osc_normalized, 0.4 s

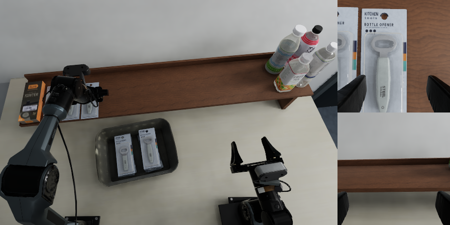R 190 -290 242, 100 6 0, 6 -100 -3, 100. L 448 241 195, 41 -1 -91, 1 -100 1, 66. Camera -3 9 902, 45 -7 -89, -11 -99 2

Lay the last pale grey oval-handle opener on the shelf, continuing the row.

[0.000, 0.000, 0.000, 0.000, 0.000, 0.000, -1.00, -0.231, -0.251, -0.003, -0.024, -0.010, 0.017, -0.34]
